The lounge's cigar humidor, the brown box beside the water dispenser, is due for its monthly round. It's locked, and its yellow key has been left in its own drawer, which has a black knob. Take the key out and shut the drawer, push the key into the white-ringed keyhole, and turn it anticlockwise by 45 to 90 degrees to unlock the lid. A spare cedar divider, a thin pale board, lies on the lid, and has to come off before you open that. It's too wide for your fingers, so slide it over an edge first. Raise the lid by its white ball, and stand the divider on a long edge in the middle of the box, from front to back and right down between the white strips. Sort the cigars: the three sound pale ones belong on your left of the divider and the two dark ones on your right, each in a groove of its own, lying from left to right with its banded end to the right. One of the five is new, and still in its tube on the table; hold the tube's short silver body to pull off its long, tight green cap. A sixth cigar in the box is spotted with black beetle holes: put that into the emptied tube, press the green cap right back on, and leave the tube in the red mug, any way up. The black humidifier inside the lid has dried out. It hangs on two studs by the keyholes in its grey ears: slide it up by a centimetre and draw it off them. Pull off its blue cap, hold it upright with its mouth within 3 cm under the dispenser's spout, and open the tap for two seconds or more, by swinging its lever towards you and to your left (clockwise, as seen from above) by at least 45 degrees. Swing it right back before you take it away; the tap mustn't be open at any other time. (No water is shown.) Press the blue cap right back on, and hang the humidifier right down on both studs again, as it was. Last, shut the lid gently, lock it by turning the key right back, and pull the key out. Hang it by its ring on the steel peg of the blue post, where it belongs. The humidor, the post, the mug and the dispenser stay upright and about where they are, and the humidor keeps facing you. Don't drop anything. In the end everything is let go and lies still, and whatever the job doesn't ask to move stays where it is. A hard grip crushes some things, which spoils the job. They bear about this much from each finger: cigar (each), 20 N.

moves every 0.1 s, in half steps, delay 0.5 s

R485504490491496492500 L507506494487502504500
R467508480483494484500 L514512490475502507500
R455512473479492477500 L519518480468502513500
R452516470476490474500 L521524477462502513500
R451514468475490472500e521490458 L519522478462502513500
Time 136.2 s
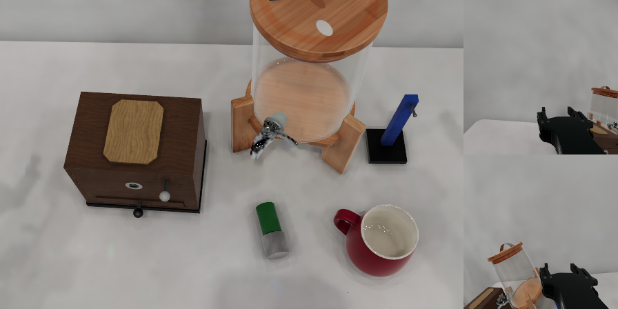C564 R583637343458509590584542535062e581619229 L419644328532491594591475467062e430621226

R453514468475490472500e533486463 L519522478463502515500e493494446
R455514465477490471500 L519520478463504515500e472488446
R455514467477488471500 L509520474463504517500
R451512468475488472500 L508520477463504517500
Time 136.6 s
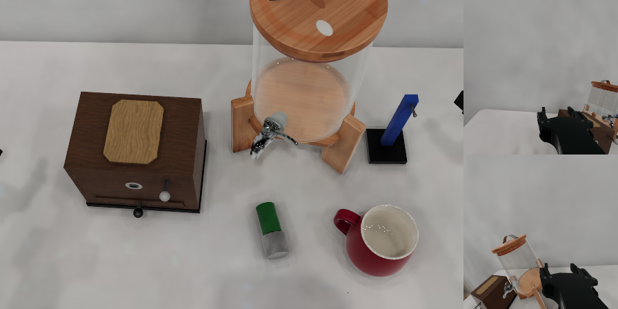C564 R575638339455526585586537534062e582619224 L422646326534512593592474470062e435622220

R450510471475488472500 L515518479463504517500
R448508471477486471500 L517518480463506517500e437482504
R450510471477486471500e528484563 L520516482463508515500e426478519
R450508471478486473500 L512514482463508517500
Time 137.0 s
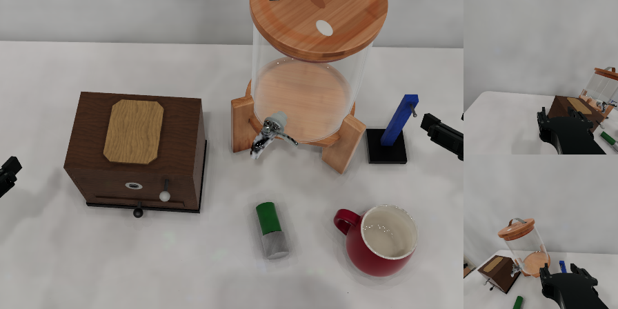C564 R565641332456549576590528534062e586617221 L427650322534539586593473475062e433621212

R451508473478486473500 L516512485465508516500
R451506473478488473500 L520510484465508516500
R449506473478486473500 L520510484463506515500
R449506473478486473500 L529516485465506516500
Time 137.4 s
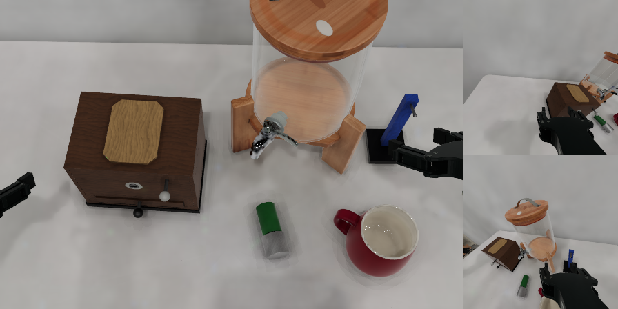C564 R555644325462570561592518536062e591615230 L431654318532564570595474480062e424618214

R451506473476486474500 L539522485468506518500
R459502481481488478500 L552530491484502515500
R467500487487492485500 L559532502502498514500
R475502486490494488500 L566538500507496510500
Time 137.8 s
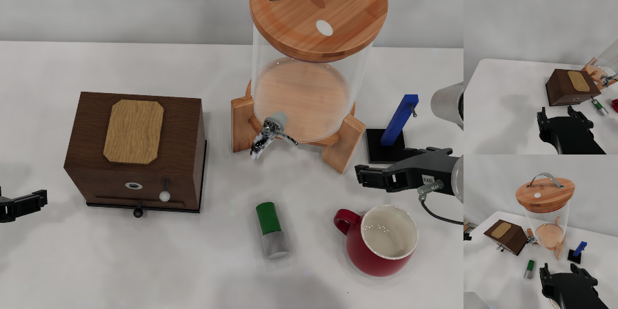C564 R545647319472585545591509540062e591610248 L434657313527583549596478484062e416615226

R483502490493496491500e496474530 L545526497506496505500
R493500498e514476519 L544524500510494505500
L547530503515492508500e522514462
L556532500516496504500e516510462
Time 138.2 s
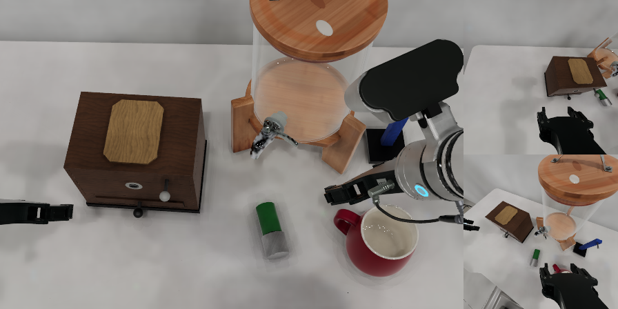C564 R537648314483594531589502545062e585605264 L444663311517591538598487486062e418614236

L536526502514496506500
Re516486506 L519514501507496504500
Re518484505 L521512500506498500500e491498498
L520512503507496502500e482494501
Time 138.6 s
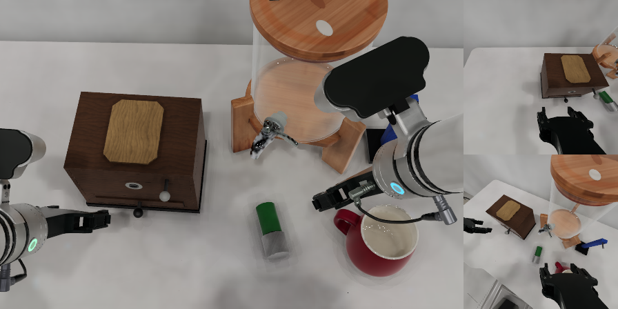C564 R536648313486595528588500547062e583601269 L455669311511589545599493489062e426619231

L515514500506500505500
L514508504507500504500
L515508500
Re518484505 L514508498502498501500e485494513
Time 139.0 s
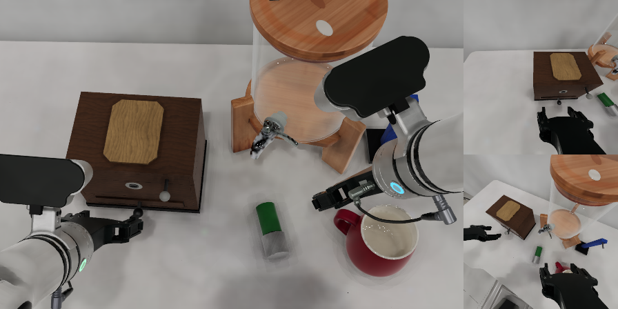C564 R536648313486595528588499547062e585600270 L461674312508585552600496492062e429620227

Re518482505 L513508501504498501500e478492519
L508506506506500505500
L506504505
L509502502e493496510
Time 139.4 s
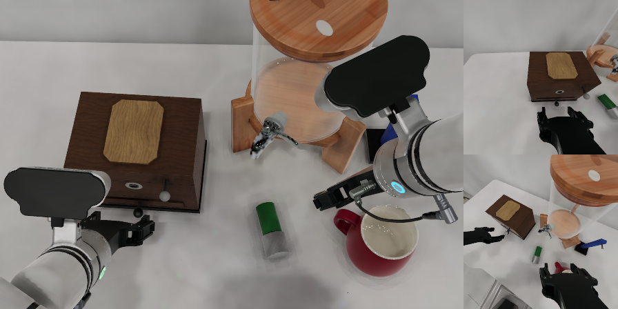C564 R535648313486595528588500547062e586599270 L463675312506583555600499492062e427620227

L504500501e488494510
hold
hold
hold
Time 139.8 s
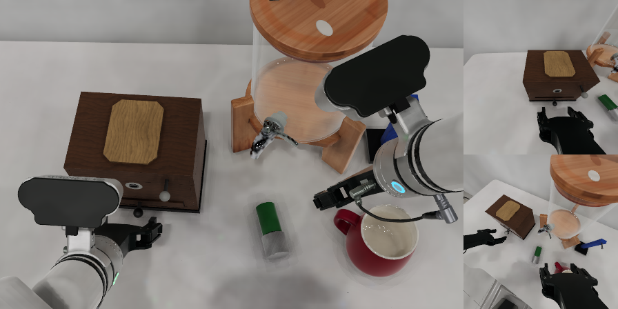C564 R536648313486595528588499547062e587598270 L466677312504582557600500494062e426619228

hold
L501520512502500499468
L503540526502500499468
L505548532500500500478
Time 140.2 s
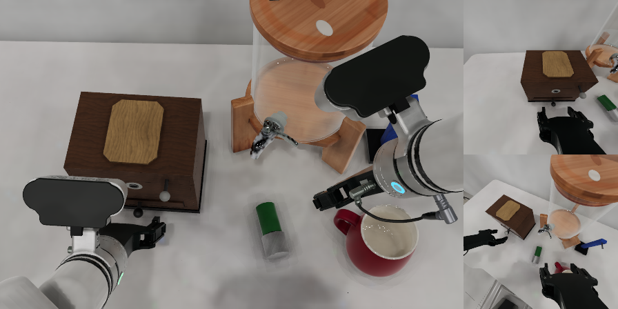C564 R535648313486595528588500547062e587597270 L466677312504582557600500494062e426619229

L508544535502502499494e497494534
L507524523501502498475e491492526
L501506510500502500476
L501498504500500500485
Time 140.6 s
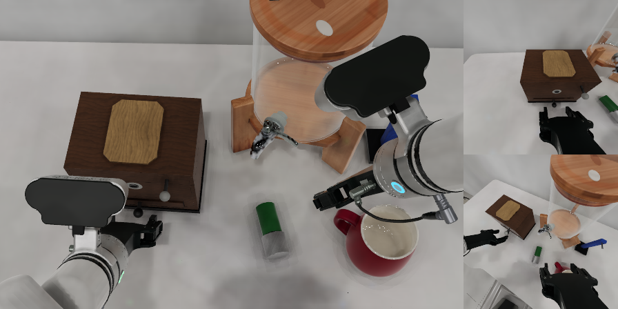C564 R536648313486595528588500547062e587597271 L466681314503582557600500494036e425619230

L501498502500500500493
L501498502502500499493
L501498502502500499492
L499500475
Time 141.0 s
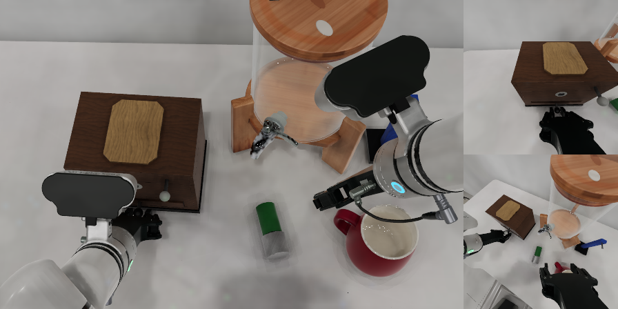C564 R536648313486595528588500547062e587597271 L466687319504582557600500493015e425618234

L496500451
L496500437
L496500435e480496454
L496500435e481494456
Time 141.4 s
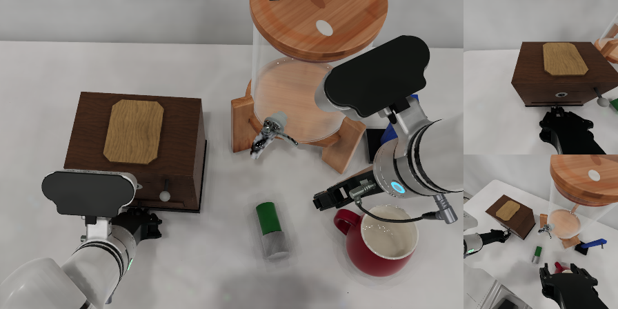C564 R536648313486595528588500547062e587597271 L466687319504582557600500493015e425618232

L494500437
L498500463500500500518
L499500488500500500518
L501500498500500500515
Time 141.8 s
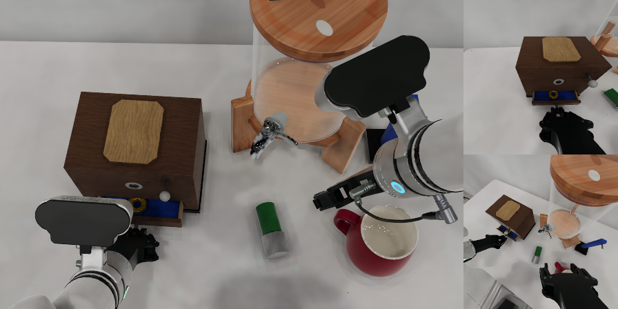C564 R536648313486595528588500547062e587597271 L466687306504581558600500493015e423618224

L501502496
L501502496
L501502496
hold
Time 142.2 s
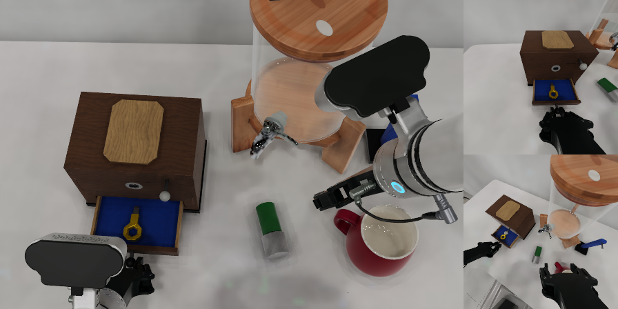C564 R536648313486595528588500547062e587597271 L465687301504581558600500493030e421618219

L500472494496500499500
L499444490494500500500
L500438523490500501500
L501452548484500502500
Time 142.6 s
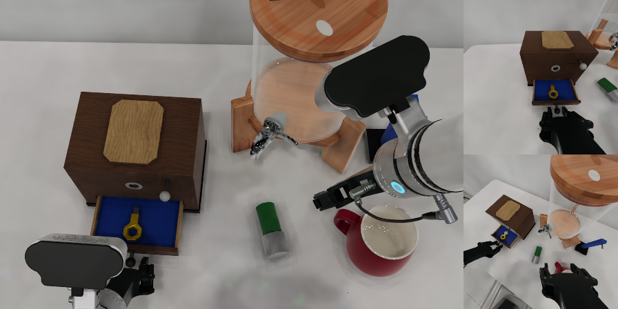C564 R536648313486595528588500547062e587597271 L465687300504581558600500493032e421617219

L512468540492502500500
L514488513
hold
hold
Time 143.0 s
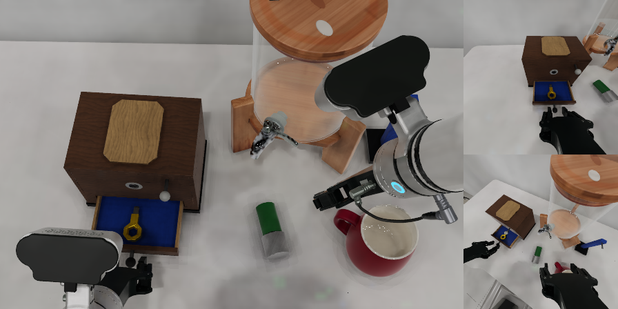C564 R536648313486595528588500547062e587597271 L464679300503585553600500494032e421617223

hold
L499516517
L497532532
L499532532
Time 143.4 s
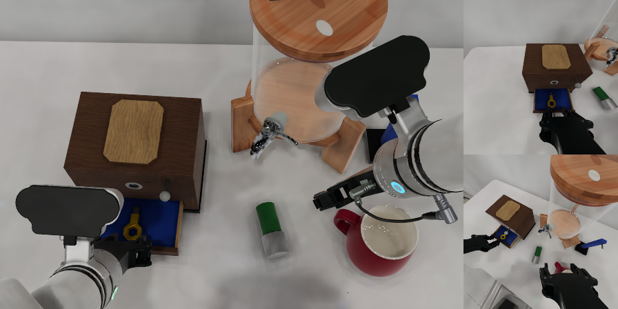C564 R536648313486595528588500547062e587597271 L466675305504586550600500493032e423618232

L503526524
L504524520e492492521
L503524518e490490524
L499514513501502502468
L499504504501500502468
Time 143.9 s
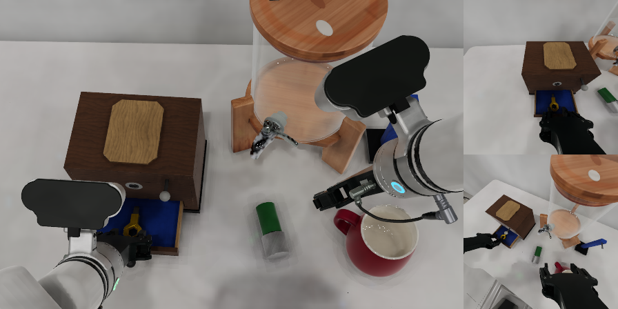C564 R536648313486595528588500547062e587597271 L465681310503587550600500493032e423617234

L501500502500500500475
L500500500500500500475
L500500500500500500475
L500472500
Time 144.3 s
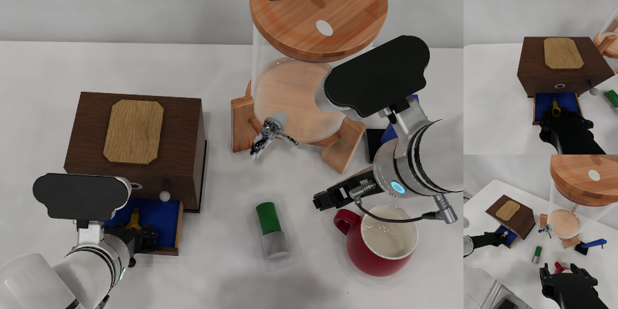C564 R536648313486595528588500547062e587597271 L465685312503587550600500493026e422617236

L500446500
L501458504
L498488501
hold
hold
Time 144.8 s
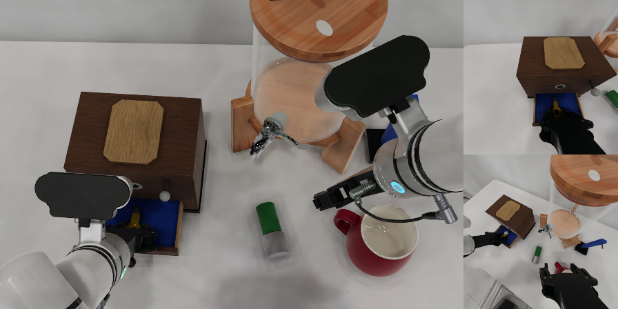C564 R536648313486595528588500547062e587597271 L465681312503587550600500493026e422616238

hold
hold
L488498472
L474498447
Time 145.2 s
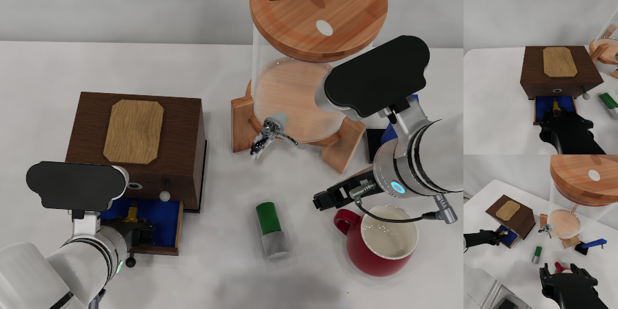C564 R535648313486595528588500547062e587597271 L465678312503587550600500493026e421616238

L472506448
L469508449
L468508440
L464510433500498500490
L473530470
L483548505
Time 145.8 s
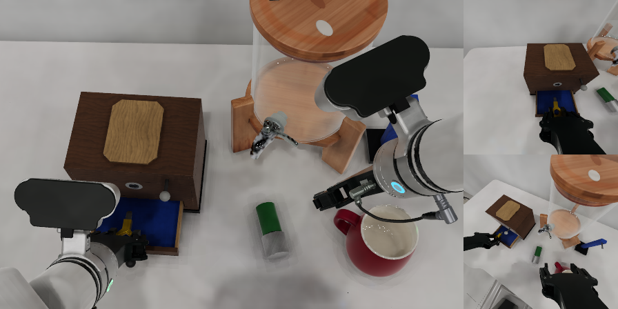C564 R535648313486595528588500547062e587597271 L462678305503587550600500493026e418615232

L493532541e513508515
L501512560e520512540
L505504567
L513494575
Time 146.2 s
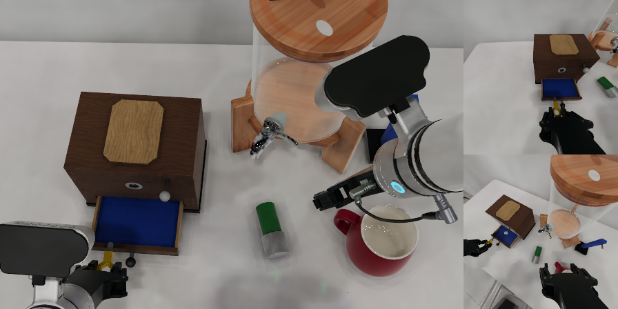C564 R535648313486595528588500547062e587597271 L457681295504586550600500493026e414614223

L511494559
L510496543
L509498523
L507496509
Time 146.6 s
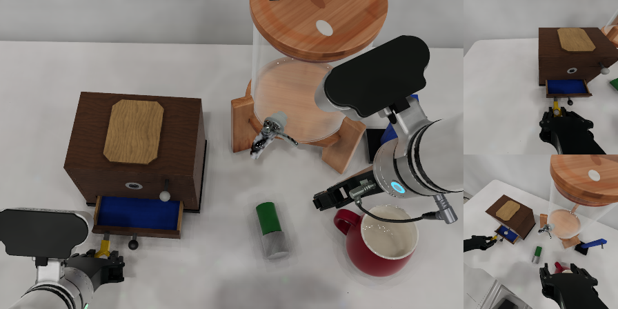C564 R535648313486595528588500547062e587597271 L456685307503587550600501494026e416615228

L512480492
L519466480
L530454481
L535448490
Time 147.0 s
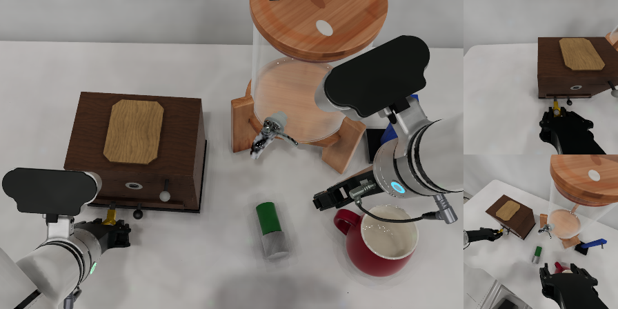C564 R535648313486595528588500547062e587597271 L457685314503587550600501493026e417615235

L540446501
L536454502
L521474500
L509490502
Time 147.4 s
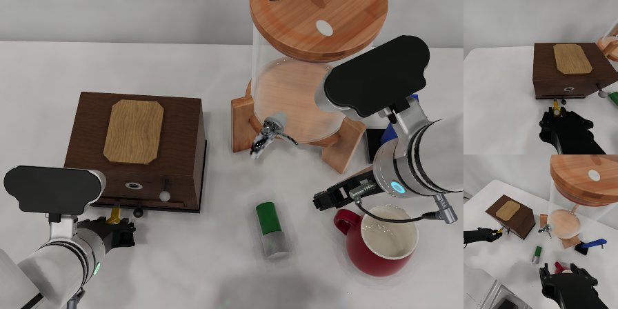C564 R535648313486595528588500547062e587597271 L461677311503587550600501493026e419615237

hold
hold
hold
L502500508496498499490
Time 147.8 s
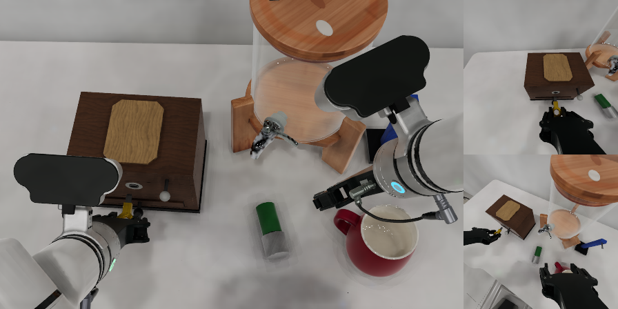C564 R535648313486595528588500547062e587597271 L466670311503586550600500493026e422615240

L501500512491498498490
L504498513494500500490
L503498512e496486528
L503500512498502501490e491486526
L500500515
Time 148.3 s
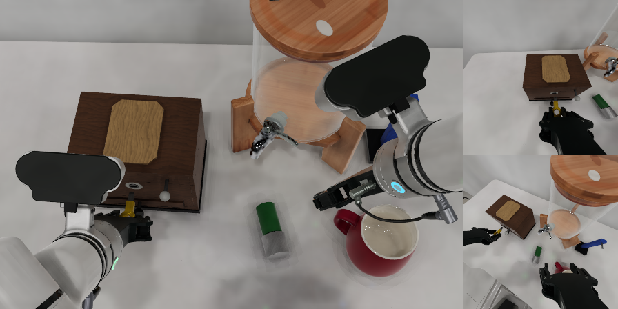C564 R535648313486595528588500547062e587597271 L466670312503587549600500494026e423615242

L500498515
L501496512
L502496508
L502496508
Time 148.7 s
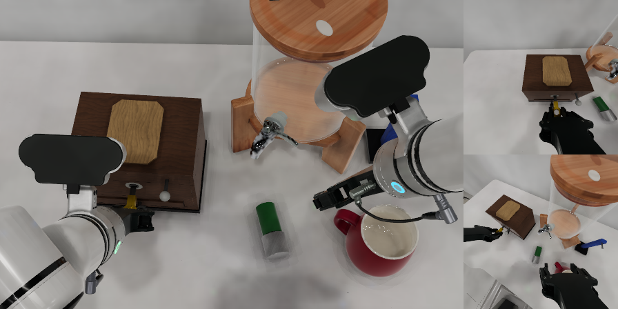C564 R535648313486595528588500547062e587597271 L466670314503589546600500494026e423613247

L502496508
L502494506
L502494506
L502496506
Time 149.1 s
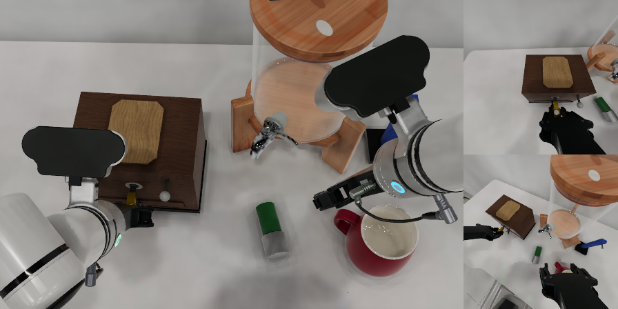C564 R535648313486595528588500547062e587597271 L466671315503589545600500494026e423612249

L502496506
L502496506
L502496506
L501496504
L501496504
L501496504
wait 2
L501500504496500499490
L502502506492500500490
L500504506492500502490
L499506504494500502490
L499506502
L499506498e493492510
L499506496e492492509
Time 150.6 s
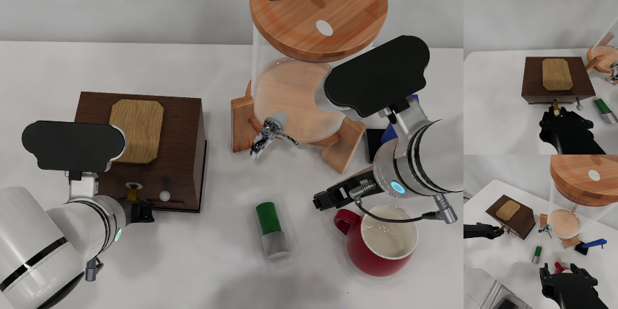C564 R535648313486595528588500547062e587597271 L466670317503590544600500493026e424612250

L499506496
L499506496
L499506496
L499506496
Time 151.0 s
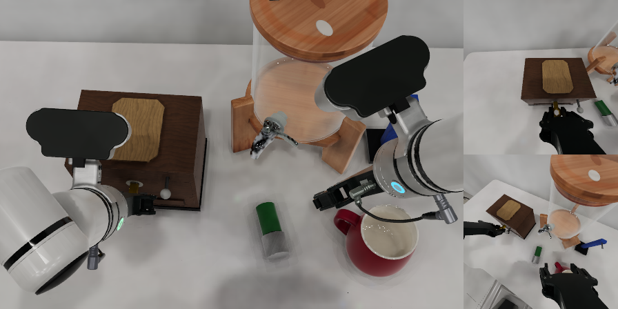C564 R535648313486595528588500547062e587597271 L467670318503590544600500494026e424611252

L499506496
L498506494
L498506494
L498506494
L498506494
L498506494
L498506494
L499504498498500486490
L500500500499500475490
L498500499496498466490
L497502497495498462490
L497504497495498462490
L497504497495498462490
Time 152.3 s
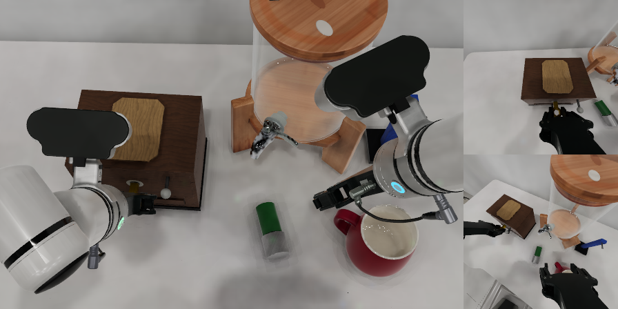C564 R535648313486595528588500547062e587597271 L467670319508590544600495493026e420610250

L499502496495498460490
L499502496494496458490
L499502498494496458490e493504462
L499502498494496458490e502508472
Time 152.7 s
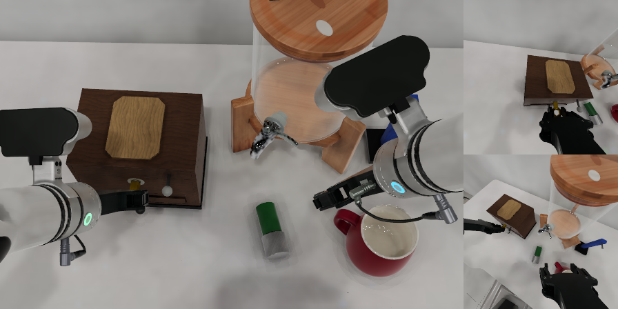C564 R535648313486595528588500547062e587597271 L467669319530586542595470492025e413609242

L501502498494494458490
L501500498494494458490
L501500498492496459490
L503500497492496457490
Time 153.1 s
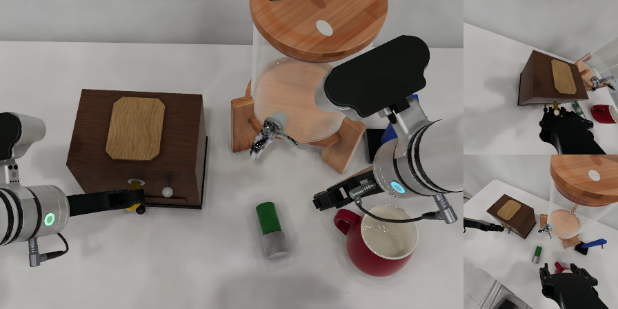C564 R535648313486595528588500547062e587597271 L466670319552575540584446491025e409609235

L503500497492496457490
L503498497492496457490
L503498497493498462490
L503498497494498466490
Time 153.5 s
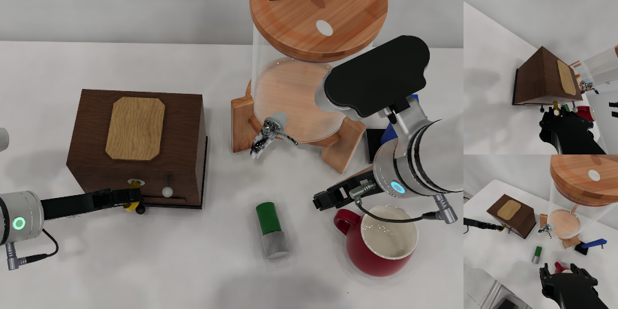C564 R535648313486595528588500547062e587597271 L466670319570560539567426493025e411611235

L504496499496498478515
L504496499495498491515
L503496497499498496513
L505492494
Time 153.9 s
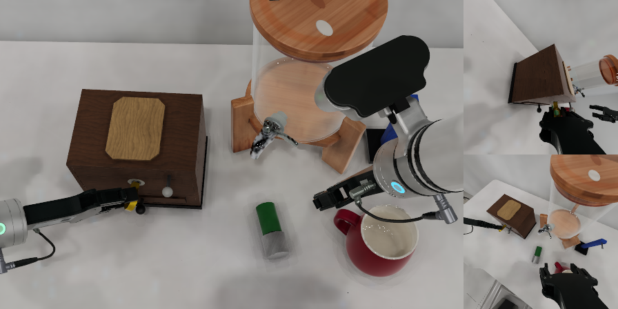C564 R535648313486595528588500547062e587597271 L466670319582543539548413495025e414610241

L504496493496500495500
L504496493496500495500
L503494497
L477482486501502502500
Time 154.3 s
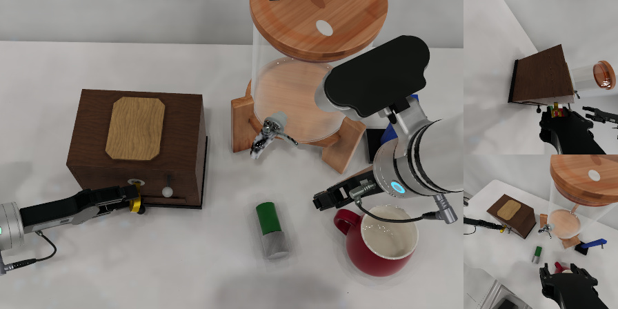C564 R535648313486595528588500547062e587597271 L466670320584538539543410496038e416609248

L453472474500504506500
L457482479500502506500
L481482485501506518500
L501472487504512528500
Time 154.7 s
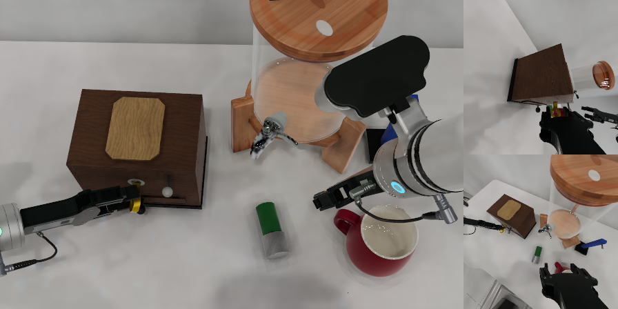C564 R535648313486595528588500547062e587597271 L466670319585537538541409497039e414609247

L499466488508516535500
L494472485504516536500
L495468489506516536500
L495470491506516536500
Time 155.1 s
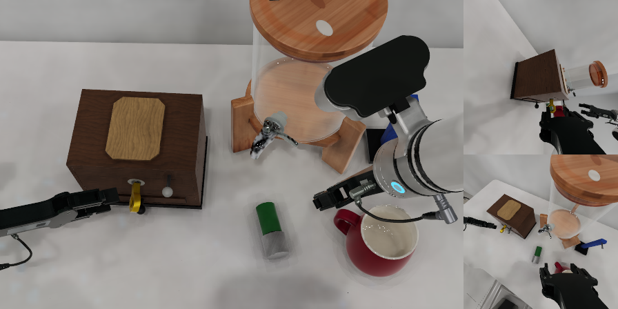C564 R535648313486595528588500547062e587597271 L461665315583543535547412496039e409607242

L496470495507516538500
L498468501507516538500
L502470522505510538500
L505476540505506540500
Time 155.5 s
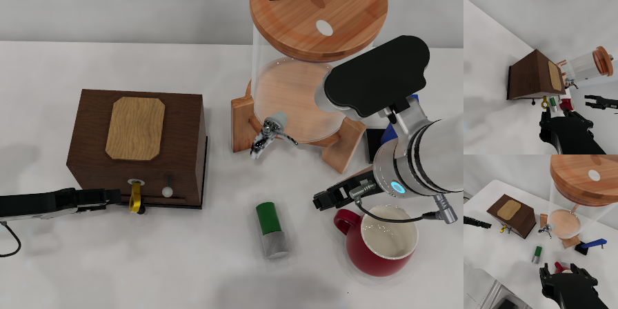C564 R535648313486595528588500547062e587597271 L462657313573562528568428485039e403603238

L511480559506502536489
L512488569505496532489
L511492559505494524492
L515494560504494522500
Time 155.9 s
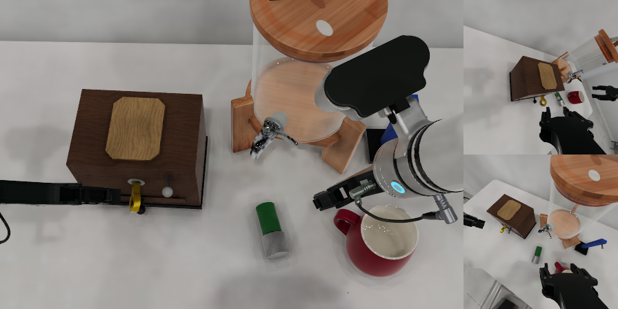C564 R535648313486595528588500547062e587597271 L462652313559577524581445479039e400596243

L513498567503492524500
L519494572505492524500e566482571
L520494569502492522500e575480564
L520498561502492520500
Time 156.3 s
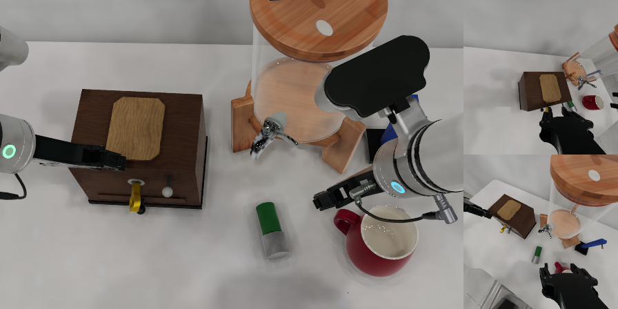C564 R535648313486595528588500547062e587597271 L464650326538588529592467480029e405589260

L520496555503494518500
L515498544502494514500
L512496536501494512500
L510496528501496510500
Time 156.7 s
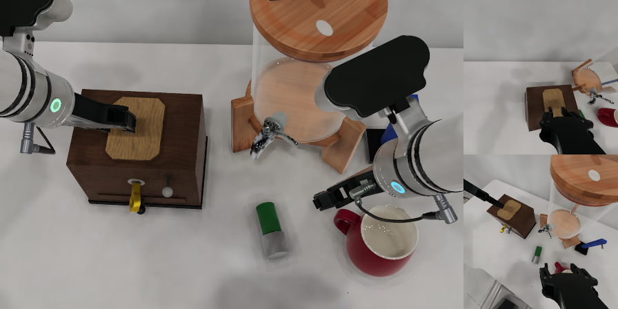C564 R535648313486595528588500547062e587597271 L466650340521592532598482486028e416584272

L509496523500498508500
L506498519502498506500
L504500515502498506500
L504500513
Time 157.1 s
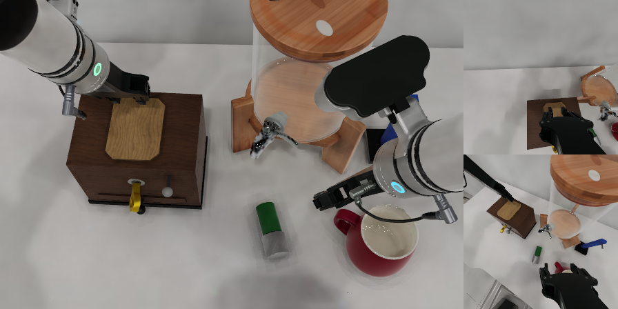C564 R535648313486595528588500547062e587597271 L467650348511593534599492490028e425581279

L506498515499498504500
L504498515500496506500
L507498510
L505500503
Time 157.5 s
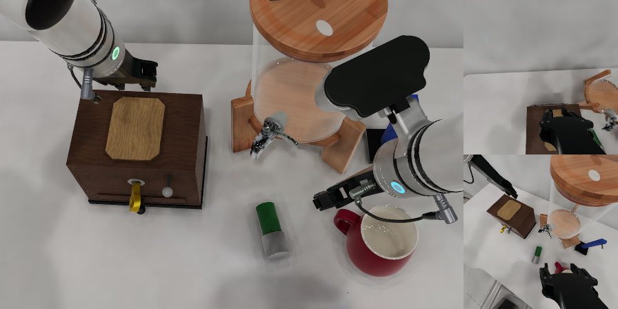C564 R535648313486595528588500547062e587597271 L468649352506594535600497492028e432578282

L500500500
hold
hold
L498518501
